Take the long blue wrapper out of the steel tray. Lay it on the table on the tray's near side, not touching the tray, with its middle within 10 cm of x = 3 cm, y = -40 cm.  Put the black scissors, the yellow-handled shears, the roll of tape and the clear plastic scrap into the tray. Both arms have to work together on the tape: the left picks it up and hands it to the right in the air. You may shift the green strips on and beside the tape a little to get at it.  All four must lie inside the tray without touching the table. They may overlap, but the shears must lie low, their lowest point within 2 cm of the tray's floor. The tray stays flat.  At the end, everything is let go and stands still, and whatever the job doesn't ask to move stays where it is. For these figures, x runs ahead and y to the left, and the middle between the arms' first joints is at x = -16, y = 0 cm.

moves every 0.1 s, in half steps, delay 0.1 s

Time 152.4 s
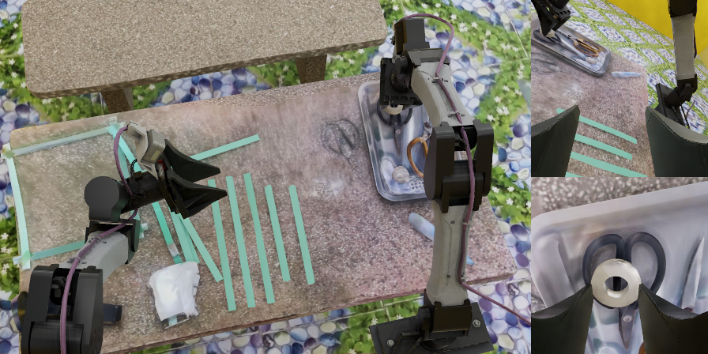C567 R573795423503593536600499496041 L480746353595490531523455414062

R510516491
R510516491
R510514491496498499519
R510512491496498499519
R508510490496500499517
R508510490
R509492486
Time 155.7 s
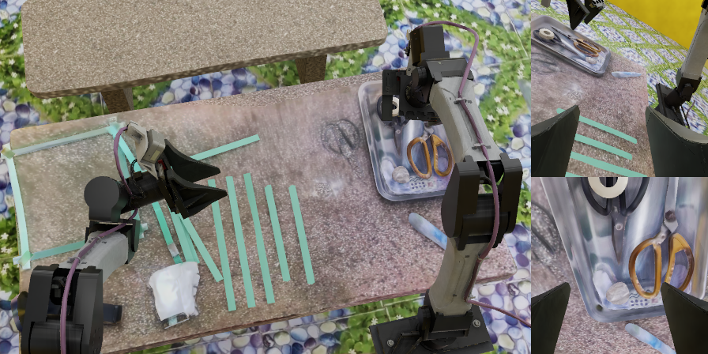C567 R575774401503594534600498497087 L480746353595490531523455414062

R505494498
R505500498
R505502498
R504502499
R504502499
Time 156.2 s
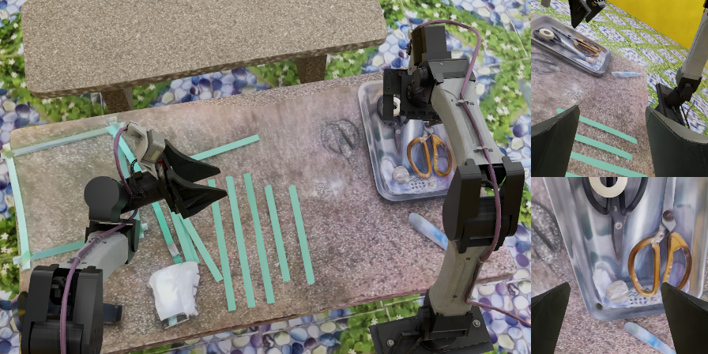C567 R575773401503594535600498497087 L480746353595490531523455414062

R504500499
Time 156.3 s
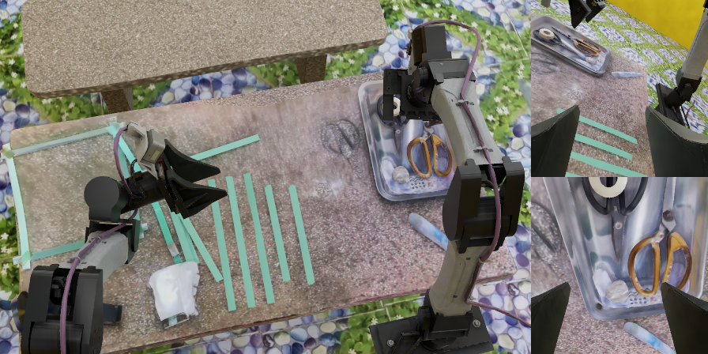C567 R575773401503594535600498497087 L480746353595490531523455414062

done
